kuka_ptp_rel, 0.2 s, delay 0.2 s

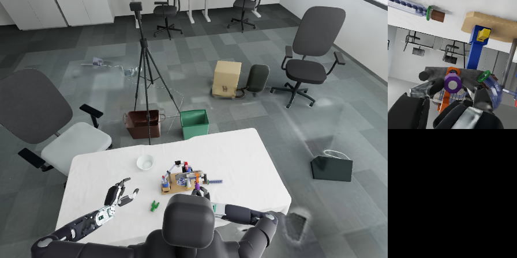R joints -47 -51 64 -119 125 -20 33, 344 -73 139, 97 6 -24, -12 97 -23, 26, tips 17 17 127, 21 73 147, 6 38 86, -11 34 83, -29 33 81. L joints -24 85 -52 -114 24 -6 50, 346 270 245, 72 -58 -39, 69 54 48, 55, tips -35 -3 127, -37 80 145, -11 34 84, 6 36 82, 22 39 80. Camera -67 -34 1186, 63 -3 -78, -5 -100 0

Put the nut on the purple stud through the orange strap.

R: PTP_REL {A1 0.02, A2 0.03, A3 0.00, A4 -0.15, A5 0.02, A6 -0.10, A7 0.17}
R: GRIP(0.5)
L: GRIP(59.2)
